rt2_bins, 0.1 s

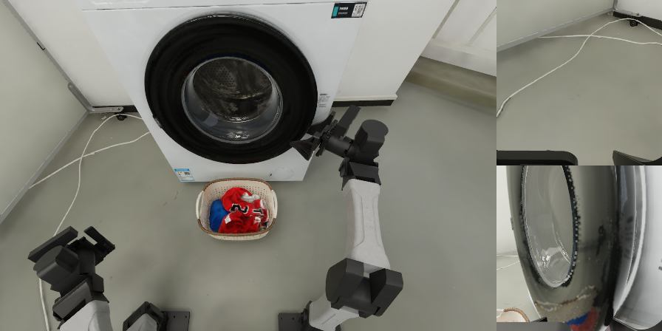R 485 -218 387, 60 80 0, 80 -60 3, 73. L 193 444 190, 64 63 -45, 71 -71 1, 73. Camera 36 -73 844, 60 3 -80, 1 -100 -3

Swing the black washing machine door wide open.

0 126 128 128 128 128 128 5 120 132 126 130 126 136 2
